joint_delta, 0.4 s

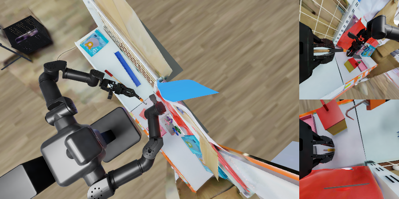R joints -87 -10 109 -71 -42 59 43, 502 -58 13, 0 0 -100, 100 -9 0, 22. L joints 0 80 -38 -118 3 -13 2, 404 160 119, 59 -73 -35, -68 -21 -71, 16. Camera 418 -52 1194, 6 10 -99, 84 -55 0

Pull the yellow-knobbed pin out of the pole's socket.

R500499499498500501497501 L500500500500500500500484
